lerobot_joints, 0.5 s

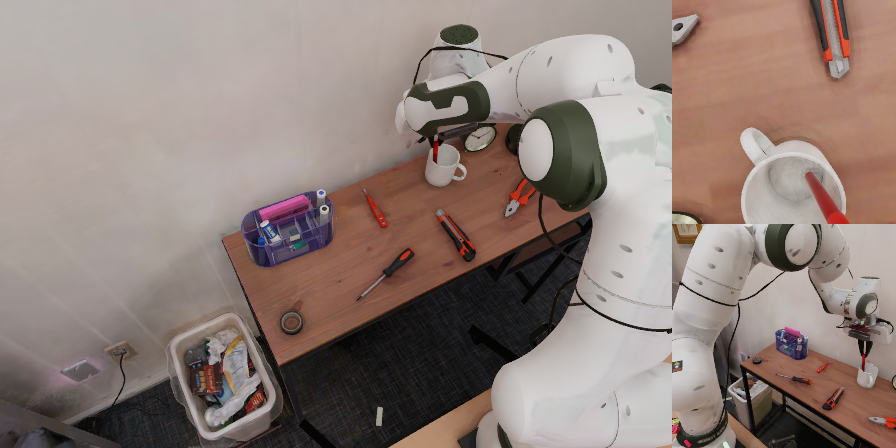R joints -28 28 9 -107 -13 140 -133, 621 -234 146, 1 -12 -99, 23 97 -11, 13. Camera 41 357 1031, 47 -25 -85, -47 -88 0
{"j1.pos": -27.7, "j2.pos": 27.7, "j3.pos": 8.7, "j4.pos": -106.6, "j5.pos": -13.1, "j6.pos": 139.9, "j7.pos": -132.9, "grip.pos": 14}

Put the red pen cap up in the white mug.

{"j1.pos": -27.6, "j2.pos": 28.7, "j3.pos": 8.6, "j4.pos": -106.4, "j5.pos": -13.4, "j6.pos": 140.7, "j7.pos": -132.7, "grip.pos": 31}
